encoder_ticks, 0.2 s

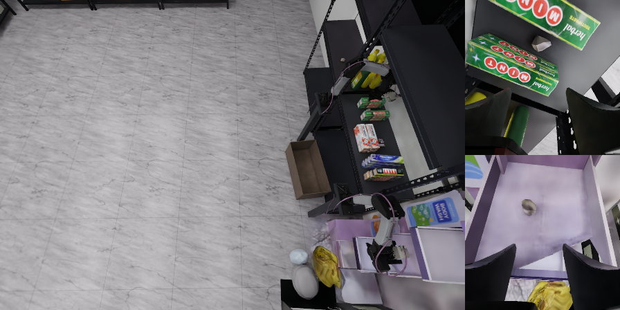R joints -88 105 61 -31 -73 -79, 164 -735 87, 96 -4 -28, -2 -100 8, 66. L joints -10 92 84 -69 12 53, 310 333 160, 19 -25 -95, -90 -44 -6, 79. Camera -775 -710 1487, 0 40 -92, 100 -1 0
1045,3246,2741,1700,1218,1151,66,1929,3092,3006,1268,2189,2646,79

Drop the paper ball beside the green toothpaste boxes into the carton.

1158,3244,2724,1854,1269,1377,66,1947,3189,3063,1222,2237,2890,78
